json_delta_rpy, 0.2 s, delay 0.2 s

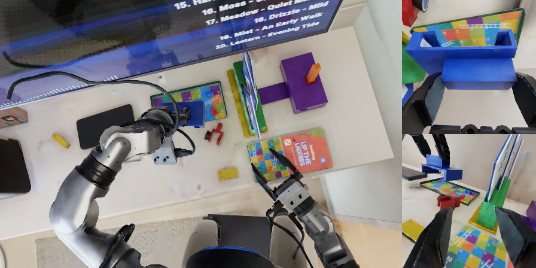R 244 -48 73, 76 66 2, 64 -75 17, 45. L 342 154 92, 48 -7 -88, -2 100 -9, 69. Camera 156 -6 850, 18 12 -98, 3 -99 -12

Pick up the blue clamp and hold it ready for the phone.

{"right": {"position": {"x": -16.8, "y": -2.7, "z": 9.2}, "rotation": {"roll": -3.6, "pitch": -3.3, "yaw": 11.5}}, "left": {"position": {"x": -26.9, "y": -22.4, "z": 6.8}, "rotation": {"roll": -7.0, "pitch": 3.1, "yaw": -11.9}, "grip": 0.35}}
